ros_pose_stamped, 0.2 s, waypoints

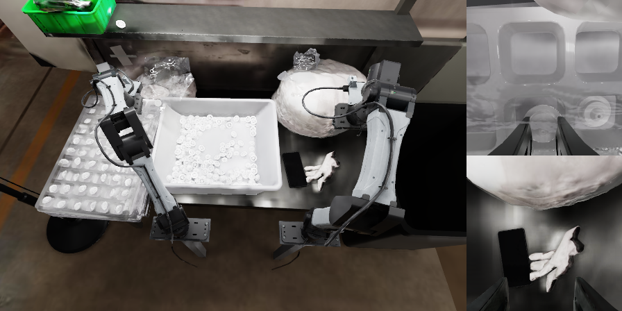R 275 -280 306, 44 0 -90, -1 -100 -1, 46. L 439 450 115, 29 -3 -96, -8 -100 1, 20. Camera -178 38 901, 48 1 -88, 4 -100 0
right_pose: {position: {x: 0.2754, y: -0.2799, z: 0.3059}, orientation: {x: -0.974, y: 0.004, z: -0.227, w: 0.002}}
right_gripper: {position: 0.0461}
left_pose: {position: {x: 0.4391, y: 0.4503, z: 0.1146}, orientation: {x: 0.988, y: -0.039, z: 0.148, w: 0.011}}
left_gripper: {position: 0.0198}

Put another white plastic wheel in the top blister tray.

right_pose: {position: {x: 0.2759, y: -0.2796, z: 0.3064}, orientation: {x: -0.974, y: 0.001, z: -0.229, w: 0.004}}
left_pose: {position: {x: 0.4368, y: 0.4556, z: 0.1139}, orientation: {x: 0.988, y: -0.034, z: 0.150, w: 0.013}}
left_gripper: {position: 0.0154}
